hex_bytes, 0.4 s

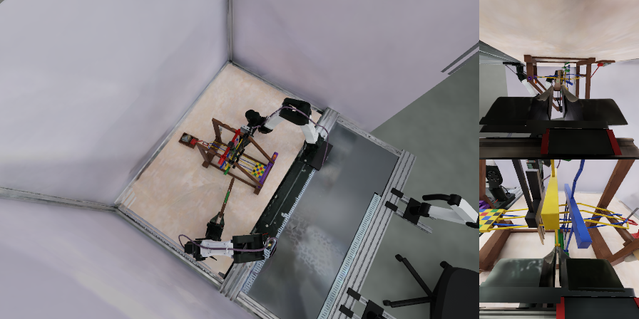R 3 1219 414, -51 5 -86, -86 -2 51, 4. L -90 1184 50, 21 70 68, -95 -1 31, 16. Camera 1298, 1 96 28, 100 -1 0

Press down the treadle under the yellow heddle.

76D7C7809800800800FFF800800800800800800FFF
